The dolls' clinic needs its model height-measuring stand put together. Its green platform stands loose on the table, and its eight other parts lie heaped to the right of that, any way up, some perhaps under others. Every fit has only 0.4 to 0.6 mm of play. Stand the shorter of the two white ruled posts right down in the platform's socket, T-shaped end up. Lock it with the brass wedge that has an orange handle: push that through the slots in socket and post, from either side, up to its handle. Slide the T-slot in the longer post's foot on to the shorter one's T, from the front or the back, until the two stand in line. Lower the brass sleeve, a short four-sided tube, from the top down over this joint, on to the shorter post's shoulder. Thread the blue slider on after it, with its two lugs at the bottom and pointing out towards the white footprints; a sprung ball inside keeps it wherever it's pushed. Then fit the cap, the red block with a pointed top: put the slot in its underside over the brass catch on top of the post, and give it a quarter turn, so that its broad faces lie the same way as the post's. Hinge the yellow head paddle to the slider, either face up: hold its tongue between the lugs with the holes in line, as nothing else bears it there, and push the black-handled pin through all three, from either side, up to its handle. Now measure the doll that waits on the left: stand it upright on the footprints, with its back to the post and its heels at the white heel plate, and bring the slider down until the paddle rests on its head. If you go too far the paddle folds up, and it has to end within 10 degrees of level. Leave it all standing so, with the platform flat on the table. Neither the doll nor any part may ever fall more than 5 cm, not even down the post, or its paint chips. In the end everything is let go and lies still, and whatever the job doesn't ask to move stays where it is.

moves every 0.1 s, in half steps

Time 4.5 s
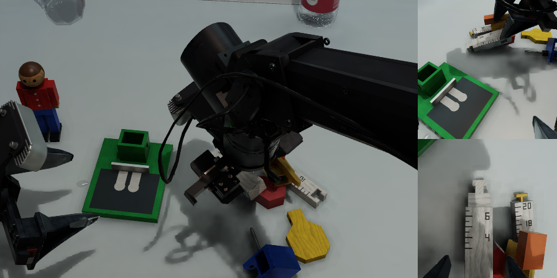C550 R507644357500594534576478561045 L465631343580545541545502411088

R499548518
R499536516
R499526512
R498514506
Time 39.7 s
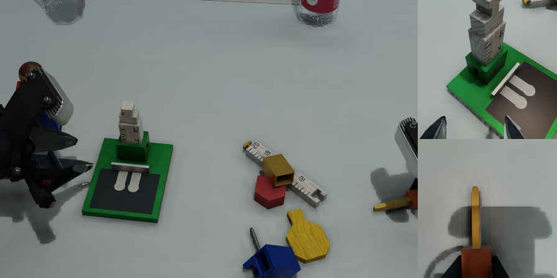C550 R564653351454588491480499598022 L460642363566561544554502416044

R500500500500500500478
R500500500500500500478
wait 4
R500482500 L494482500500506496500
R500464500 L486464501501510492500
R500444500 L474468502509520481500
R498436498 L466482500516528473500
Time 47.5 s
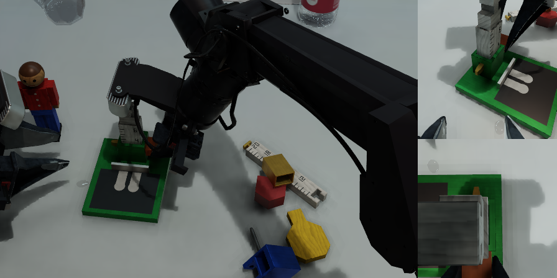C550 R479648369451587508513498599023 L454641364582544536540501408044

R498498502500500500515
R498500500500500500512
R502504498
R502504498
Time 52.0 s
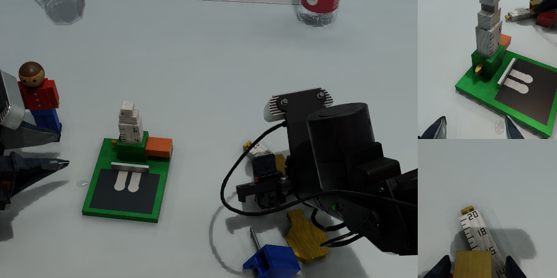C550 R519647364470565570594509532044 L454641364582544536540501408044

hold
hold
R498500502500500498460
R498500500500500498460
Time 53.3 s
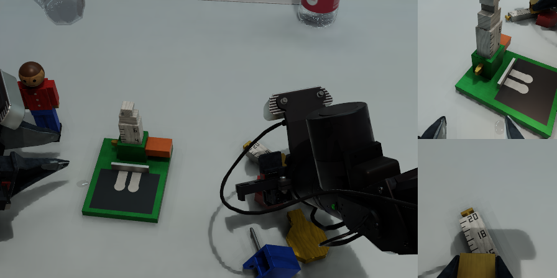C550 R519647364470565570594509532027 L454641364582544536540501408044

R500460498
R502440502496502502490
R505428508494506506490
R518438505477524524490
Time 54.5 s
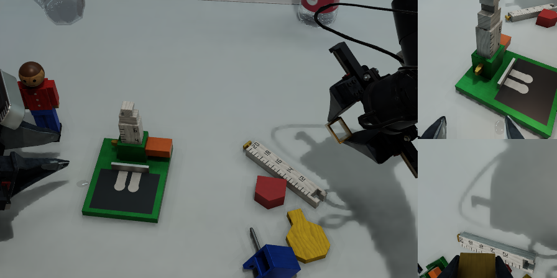C550 R540635367467587537549549429027 L454641364582544536540501408044

R540526497435582548490
R538534498435584546490
R538538496435584544490
R532542496442574538490
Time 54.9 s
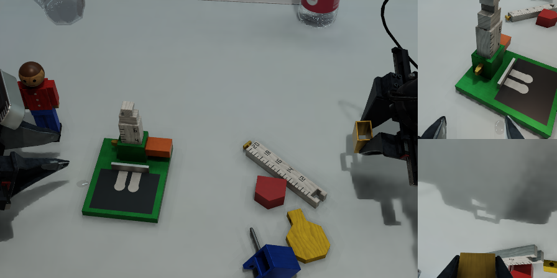C550 R549643367459589522493521402027 L454641364582544536540501408044

R526546496448564531490
R512544497467538520490
R500540496485518511490
R492518499494506506490
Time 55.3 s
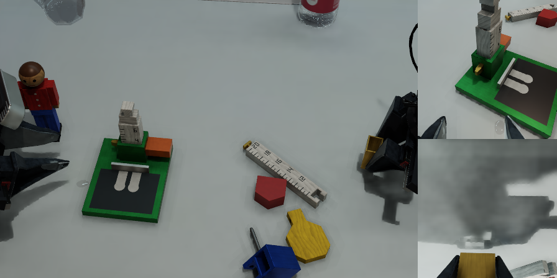C550 R553652366455588516469501405027 L454641364582544536540501408044

R494504500
R494498498
R494496498
R494496498
R494498498
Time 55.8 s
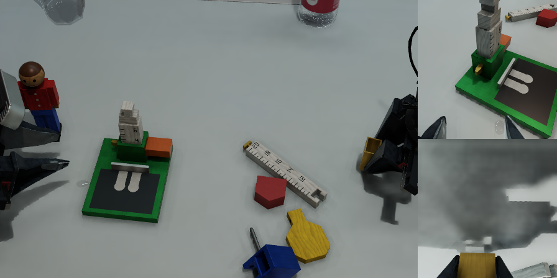C550 R553652366454588516468501405027 L454641364582544536540501408044

R496498498
hold
hold
hold
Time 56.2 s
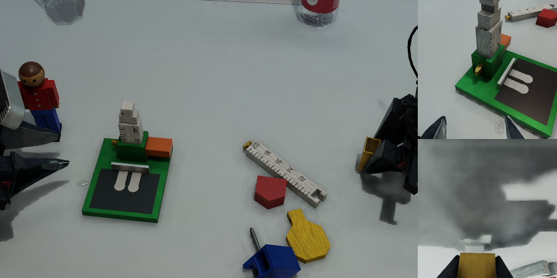C550 R552652366454587516468500405027 L454641364582544536540501408044

hold
R498504500500500502490
R494508502502500504490
R494510504502500506490
R496512502
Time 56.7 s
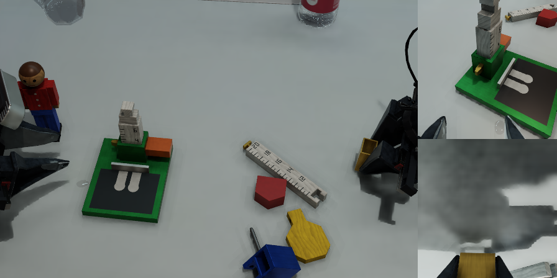C550 R551653367452586516468500405027 L454641364582544536540501408044

R498510500
R500510500
R500508502
R502506500
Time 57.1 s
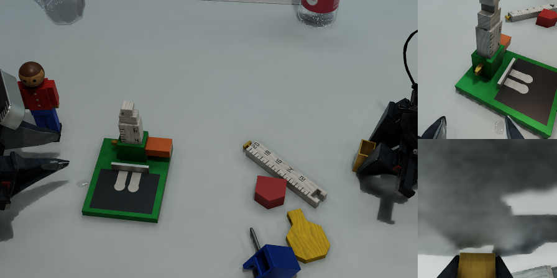C550 R551654367451586516468500405027 L454641364582544536540501408044

R502504500
R502504498
R504506498
R504506500
R500500500
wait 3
R502500500500500500514
R502500500500500500513
R502500500500500500511
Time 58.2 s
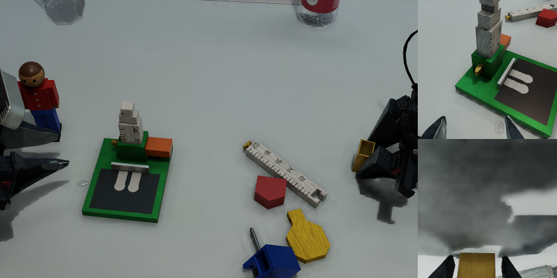C550 R551654367451585517468500405039 L454641364582544536540501408044

hold
hold
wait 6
R508484497
R516470493
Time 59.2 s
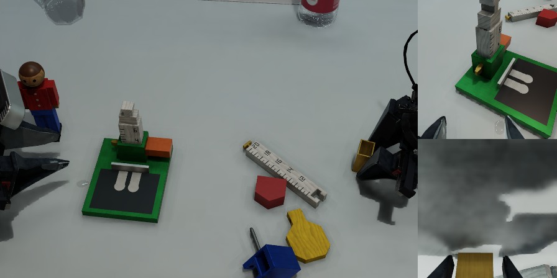C550 R551654366451586515468499405039 L454641364582544536540501408044

R519448491504492498500
R519434491510484495500
R503428492519458485500
R489430489525436476500
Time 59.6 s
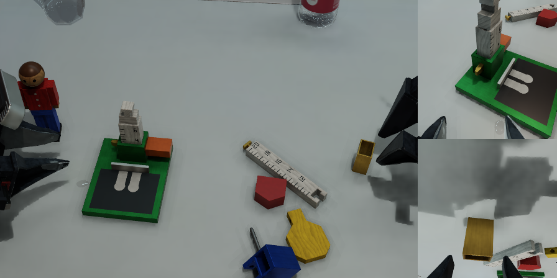C550 R554643366453587514483507402039 L454641364582544536540501408044

R477440489530418470500
R467450488532408468500
R465462490530402468500
R463472492528400468500
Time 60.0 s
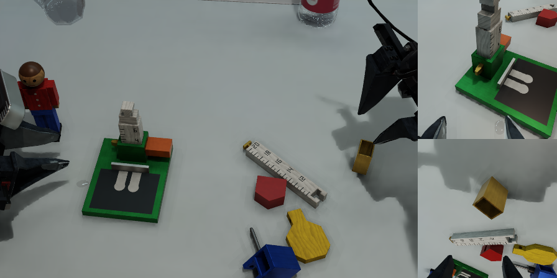C550 R547632366464593508542524412039 L454641364582544536540501408044

R461486492526400470500
R460490495524400470500
R460494499524398472500
R460498499522398472500
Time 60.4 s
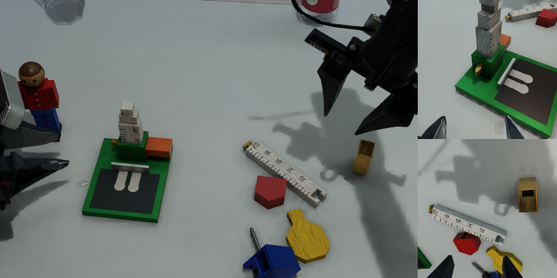C550 R537630366477597503589523460039 L454641364582544536540501408044

R460508499518398473500
R458512499516398473500
R458522499512398473500
R458528501510398475500
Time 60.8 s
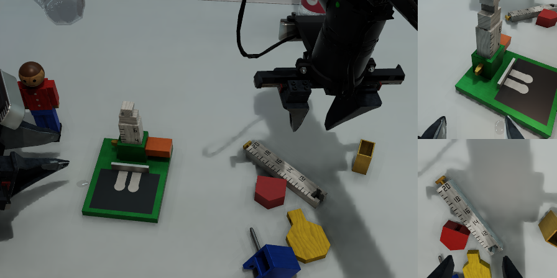C550 R527633366490600502597509524039 L454641364582544536540501408044

R464538502507408478500
R472542502503420480500
R482540503501440484500
R488536501499456488500
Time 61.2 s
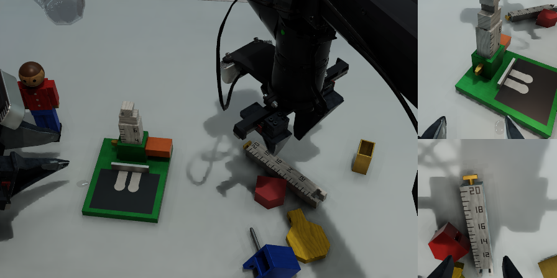C550 R521642365501600500576500565039 L454641364582544536540501408044

R496518502502478494500
R498504506502490498500
R500498506
hold
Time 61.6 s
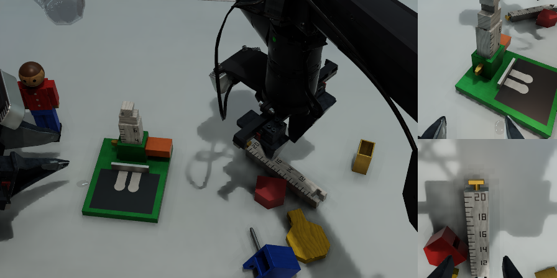C550 R520643365502600500572498570039 L454641364582544536540501408044

hold
hold
R502512500500500500489
R502526500500498502489
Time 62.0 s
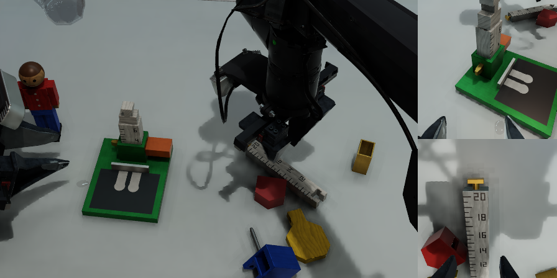C550 R521646365503600499571499570032 L454641364582544536540501408044

R500530502500498502494
R496522504
R494516504
R494516502
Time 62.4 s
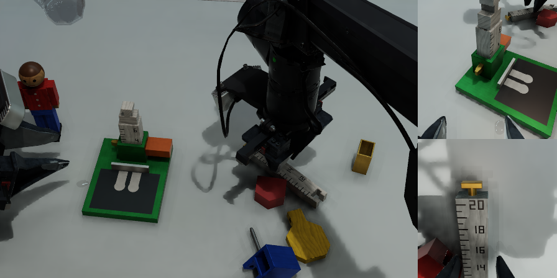C550 R521651365503600499571499571029 L454641364582544536540501408044

R494514504
R494516502
R494516500
R494518500
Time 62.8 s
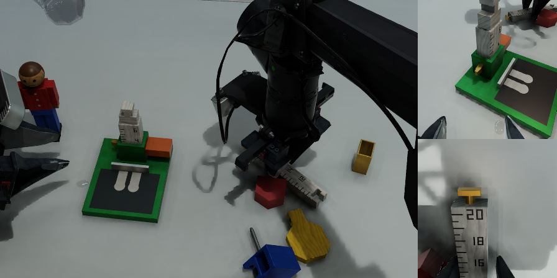C550 R521654365503600499571499571029 L454641364582544536540501408044

R494510502
R494504502
R496502500
R496500500
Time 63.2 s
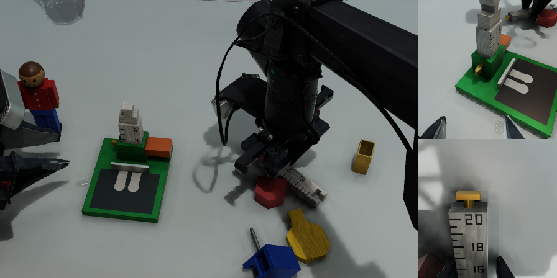C550 R521655365502600500571499571029 L454641364582544536540501408044

R496500500
hold
hold
hold
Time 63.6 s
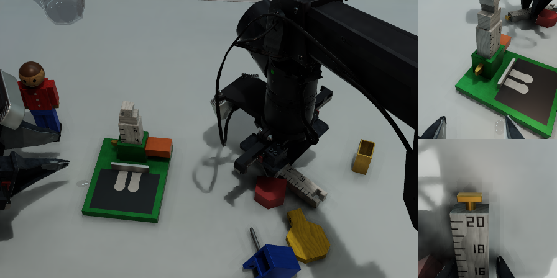C550 R521655365502600500571499571029 L454641364582544536540501408044

R498500500500500502471
R498500500500500502471
R498500500498500502478
R500500498498500502478
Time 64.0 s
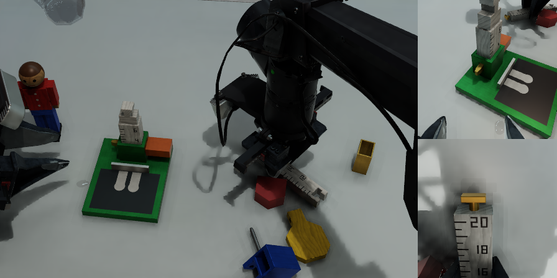C550 R520655365501600500571500571022 L454641364582544536540501408044

R500500498500500500478
hold
hold
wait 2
R502480500 L498486498504500496500
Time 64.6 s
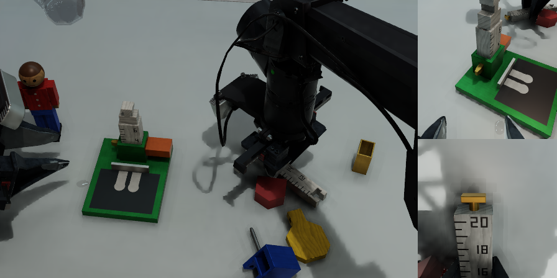C550 R520655365501600499571500571022 L454641364582543536540501408044

R502460500 L494472496505500490500
R498440500504500500490 L490454493509500479500
R496430500506498500490 L487448489512500473500
R478422497528494498490 L493454492512502475500
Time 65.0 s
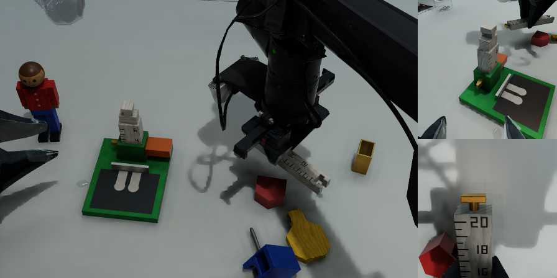C550 R520645364501600502570498572022 L451633363587531539541501409044

R464420494548490499490 L502462500511504479500
R440422498570490503490 L504478502505502488500
R432430504581492507490 L502494500
R430436507585498510490 L502502498
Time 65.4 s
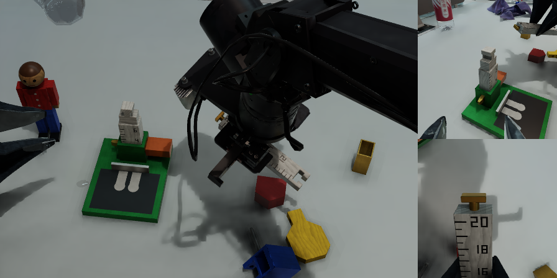C550 R510634359499592540563470571022 L452629363589523539540502408044

R430436509585502516490 L502504498
R428434509586508526490 L500504498
R428432509584510533490 L500504498
R426432507583516541490
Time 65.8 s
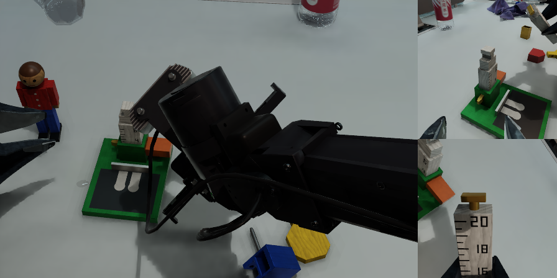C550 R497627356489562578569448551022 L452629363589523539540502408044

R428430503579518549490
R428430503576522559490
R428438503571524568490
R432442506561524574490
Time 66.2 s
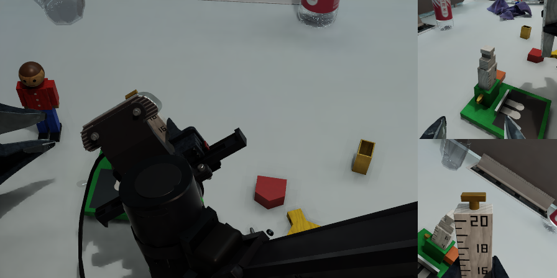C550 R482619356485518597588458521022 L452629363589523539540502408044

R439442510555522581490
R454444525543520575490
R466454530532516566490
R488470535519510541490
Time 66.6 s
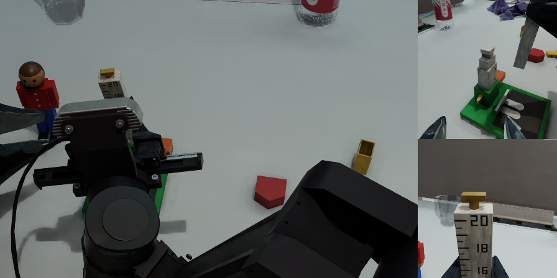C550 R473612360495491599600492504022 L452629363589523539540502408044

R502488536509504521490
R506492524505502510490
R503492510504500506490
R498492500504500506490
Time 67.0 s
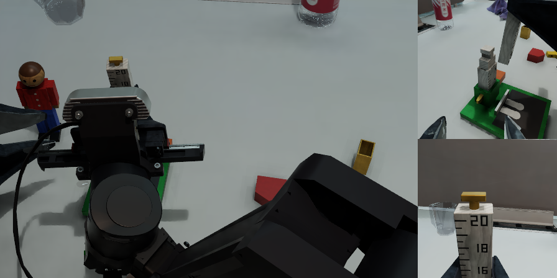C550 R474612364497489599600496502022 L452629363589523539540502408044

R496490498504498506490
R498490500502500506490
R498490500
R498492500
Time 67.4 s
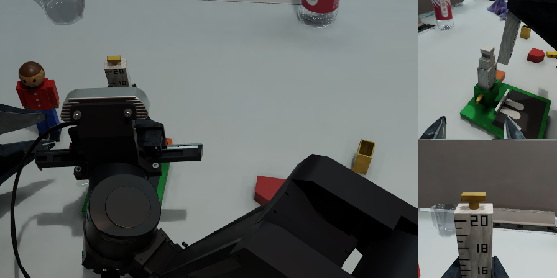C550 R474612364497488599600497503022 L452629363589523539540502408044

R500494500
hold
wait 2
R500500504
R500500506
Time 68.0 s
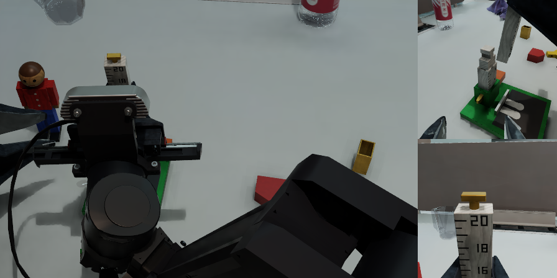C550 R473611364498487599600499502022 L452629363589523539540502408044

R501502510500498498490
R501504512
R499506510
R497506508
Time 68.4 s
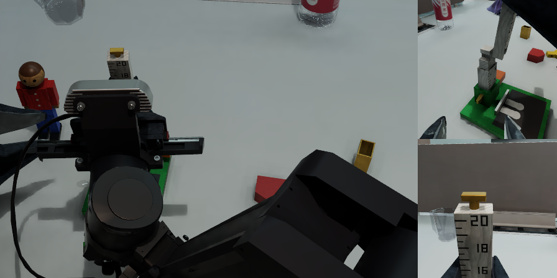C550 R474611366498487599600499502022 L452629363589523539540502408044

R496506506
R498506504
R498506504
R498506504
R498506502
